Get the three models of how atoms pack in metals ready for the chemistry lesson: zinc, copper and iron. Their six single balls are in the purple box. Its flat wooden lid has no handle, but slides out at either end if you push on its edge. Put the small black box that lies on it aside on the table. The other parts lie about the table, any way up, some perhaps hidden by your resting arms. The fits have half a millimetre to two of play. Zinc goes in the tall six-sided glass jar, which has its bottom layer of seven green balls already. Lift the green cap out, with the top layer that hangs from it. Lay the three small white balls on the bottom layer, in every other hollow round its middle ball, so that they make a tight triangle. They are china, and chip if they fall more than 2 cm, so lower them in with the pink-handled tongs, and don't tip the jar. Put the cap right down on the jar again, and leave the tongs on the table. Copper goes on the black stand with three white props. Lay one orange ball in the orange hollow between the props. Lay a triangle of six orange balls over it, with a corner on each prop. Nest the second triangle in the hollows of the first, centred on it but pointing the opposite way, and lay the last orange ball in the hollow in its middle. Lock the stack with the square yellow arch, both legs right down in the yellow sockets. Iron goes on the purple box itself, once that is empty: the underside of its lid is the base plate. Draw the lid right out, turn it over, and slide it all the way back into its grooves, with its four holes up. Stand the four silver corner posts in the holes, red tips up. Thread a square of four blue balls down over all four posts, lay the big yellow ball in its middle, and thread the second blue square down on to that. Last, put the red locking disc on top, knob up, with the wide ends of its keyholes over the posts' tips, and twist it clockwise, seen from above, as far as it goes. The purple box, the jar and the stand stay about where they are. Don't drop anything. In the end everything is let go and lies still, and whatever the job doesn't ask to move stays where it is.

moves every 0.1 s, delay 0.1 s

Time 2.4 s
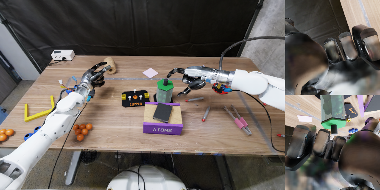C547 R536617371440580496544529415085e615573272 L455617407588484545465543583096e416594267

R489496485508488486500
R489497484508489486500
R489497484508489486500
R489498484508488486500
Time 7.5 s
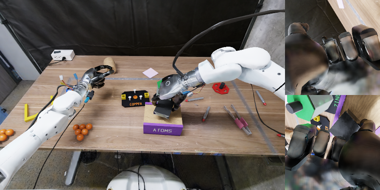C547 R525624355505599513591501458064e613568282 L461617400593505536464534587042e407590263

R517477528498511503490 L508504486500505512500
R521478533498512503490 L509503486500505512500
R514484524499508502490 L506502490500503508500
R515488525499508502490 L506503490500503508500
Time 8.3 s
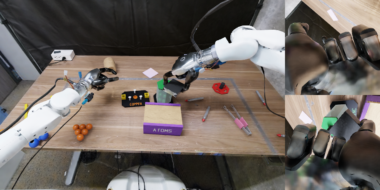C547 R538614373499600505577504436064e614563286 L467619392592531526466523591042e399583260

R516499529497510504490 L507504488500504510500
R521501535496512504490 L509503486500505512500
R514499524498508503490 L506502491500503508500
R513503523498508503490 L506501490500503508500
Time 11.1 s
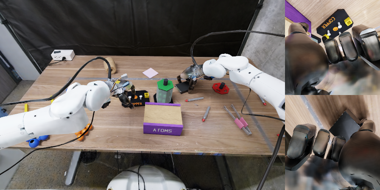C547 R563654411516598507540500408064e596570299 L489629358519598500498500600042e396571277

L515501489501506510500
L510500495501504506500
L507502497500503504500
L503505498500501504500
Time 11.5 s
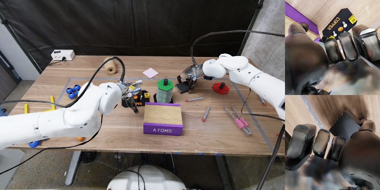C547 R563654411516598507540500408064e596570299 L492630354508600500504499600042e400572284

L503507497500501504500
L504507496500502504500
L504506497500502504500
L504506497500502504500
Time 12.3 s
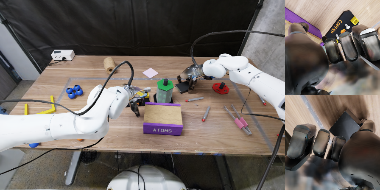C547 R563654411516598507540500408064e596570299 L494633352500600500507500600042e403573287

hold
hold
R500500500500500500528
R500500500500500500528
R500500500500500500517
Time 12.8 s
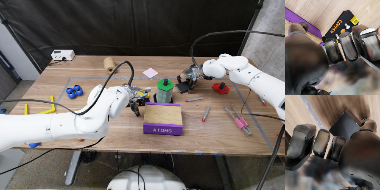C547 R563654411517598507540500408084e596570299 L494633352500600500507500600042e403573287

hold
hold
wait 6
L501508500
L502517499
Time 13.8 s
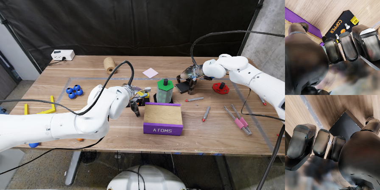C547 R563654411517598507540500408086e595570299 L494634353500600501507499600042e404573287

L506518497
L511515494
L519506496
L524502497
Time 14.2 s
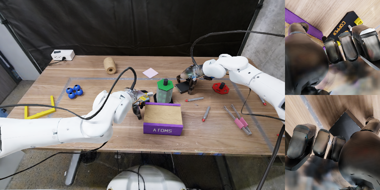C547 R563654411517598507540500408086e596570299 L497639352500600500506500600042e408576288

L532500497
L537500496
L540501494e534517507
L540502493e534518503
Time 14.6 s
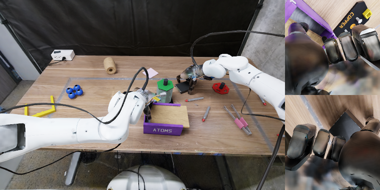C547 R563654411517598507540500408086e596570299 L509638353499600502506498600042e418581292

L537504492
L532504492
L525505492
L515505493e513509495
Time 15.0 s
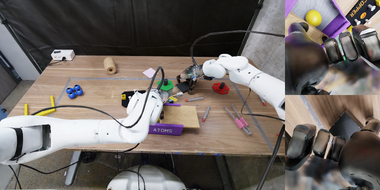C547 R563654411517598507540500408086e596570299 L521637352501600502506498600042e428585293

L512505493e511510492
L512506493
L512505494
L510505494
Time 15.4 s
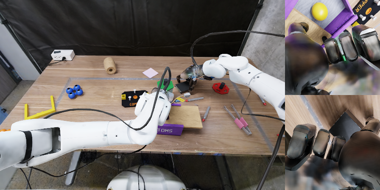C547 R563654411517598507540500408086e596570299 L526637351501600502506498600042e434587293

L509505494
L508505494e508507494
L508505494e508507493
L508506494
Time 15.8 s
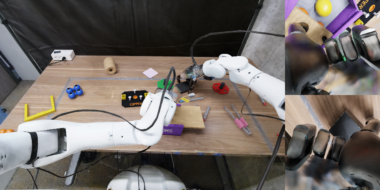C547 R563654411517598507540500408086e596570299 L528637351500600502506498600042e436588292

L505505495
L502505495
L500505495
L500505495
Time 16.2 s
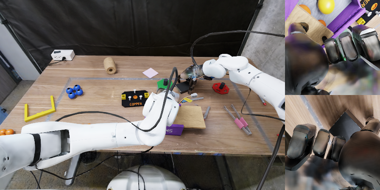C547 R563654411517598507540500408086e596569299 L530637351501600502506498600042e438588292

L500505495
L500505495
L500505495
L500505495
R500489500 L500497495
R500479500 L500488495
R501470499499501504500 L498478497499504498500
R502466498497502507500 L497471502501507496500
R506472495496503512460 L486480505501511495509
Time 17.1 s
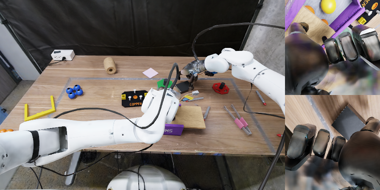C547 R562643410508600503538500408075e600568298 L530630349504600499515500599043e430586292

R508477492495504516460 L478491505501515494509
R513483488494505517467 L471500506500515493505
R514488486493505517488 L468505505500514494500
R513490484493505517495 L469508505500514494500
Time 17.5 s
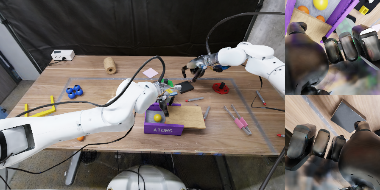C547 R563635406486599497534502406031e603566296 L524629350513599497534498594048e415581289

R513491484493505517500 L471510504500514494500
R513492482492506516500 L475518505500512495500
R513493481491507516500 L480525505499510496500
R512493480490509513500 L488519503499505499500
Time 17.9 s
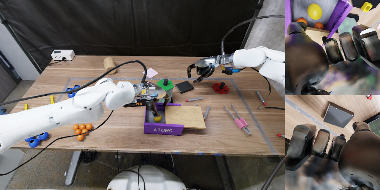C547 R566630399461591489526499404031e606567292 L517634350521598494552494585048e403575284

R513495480488512509500 L492508502
R510496478487513507500
R508496477487512506500
R508497476487512507500
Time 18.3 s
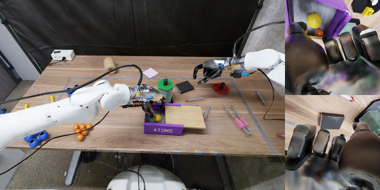C547 R569627392447583482510484402031e612569283 L515636351520598493552495585048e402574283

R508497477487513507500
R509499476486513506500
R508499476487512506500
R508499477487512507500
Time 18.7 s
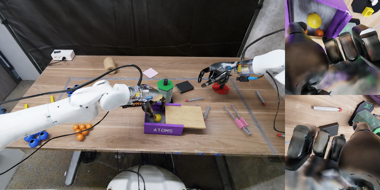C547 R572624383433571478493465407031e618569272 L515636351520598493552495585048e402574283

R508501476487513507500
R508502476487513507500
R508503476487512507500
R508504476486513507500
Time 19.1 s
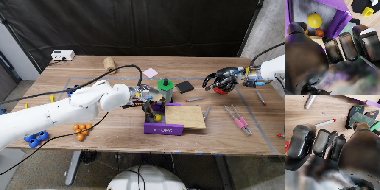C547 R574624375422560479483449416031e621568265 L515636351520598493552495585048e402574283

R508504477486513506500
R508505477487513506500
R508505477487513507500
R508507477487513507500
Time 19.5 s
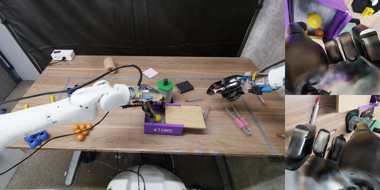C547 R576625366413547485475432431031e623568258 L515636351520598493552495585048e402574283

R507508477487513507500
R506509478487513507500
R505510478487513507500
R504511479487513507500
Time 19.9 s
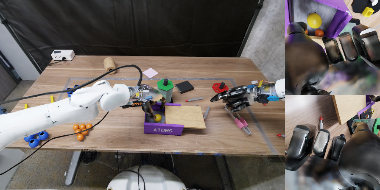C547 R579628357406534495472416453031e623569250 L515636351520598493552495585048e402574283

R503511479487513507500
R502512480487513508500
R502513481487513508500
R500514482486513507500
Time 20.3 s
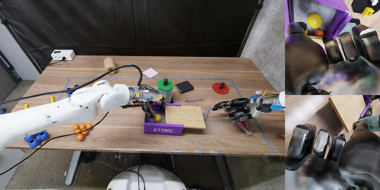C547 R579632350403525506474408472031e621573246 L515636351520598493552495585048e402574283

R498514483487513507500
R494513487488513508500
R492513490489512507500
R493509494492508505500
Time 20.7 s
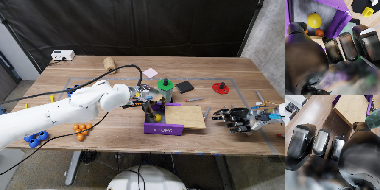C547 R577638344404518519480402494031e618578243 L515636351520598493552495585048e402574283

R492503500496505504500e497503501
R492501503497504503500e500500502
R496505502497503500500
R495504501497503501500
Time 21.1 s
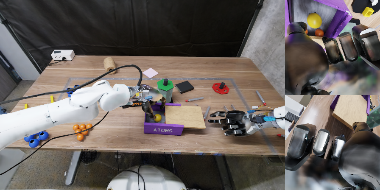C547 R575640344404516524484401500031e615581244 L515636351520598493552495585048e402574283

R491502502498503502500
R492501503498503502500e501499502
R493500503498502502500e505494502
R502505500
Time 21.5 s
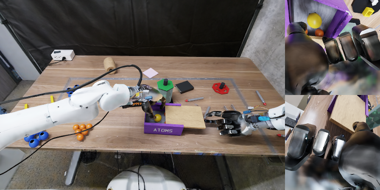C547 R571639345405513527487401503031e614583244 L515636351520598493552495585048e402574283

R501504499
hold
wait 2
R493502503
R487503506500501501500
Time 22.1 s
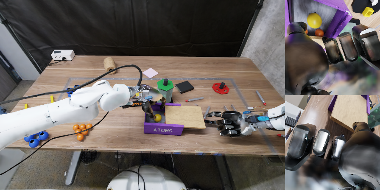C547 R570641346405514528486401504031e614583245 L515636351520598493552495585048e402574283

R485501506
R486501505e504495502
R488500504e509491502
R495506501
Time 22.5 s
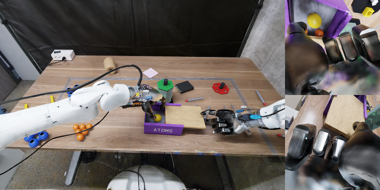C547 R565640348405512529489401503031e613583246 L515636351520598493552495585048e402574283

R494506499
R492502501
R491500502e509490502
R491500503e512486502
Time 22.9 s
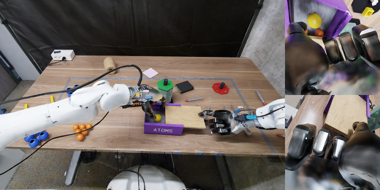C547 R561640349405511529490401504031e614582247 L515636351520598493552495585048e402574283

R500506500
R500505497
hold
R500500500501500500468
